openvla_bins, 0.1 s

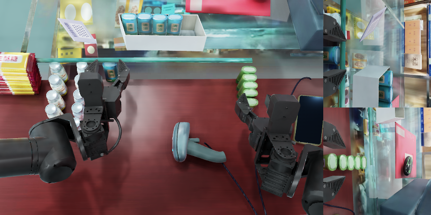R 239 -20 825, 2 -54 84, 100 5 1, 55. L -143 -114 872, -4 -70 72, 100 -2 3, 56. Camera 868, 2 -37 -93

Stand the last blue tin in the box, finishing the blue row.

128 128 128 128 128 128 132 127 128 131 128 128 128 133
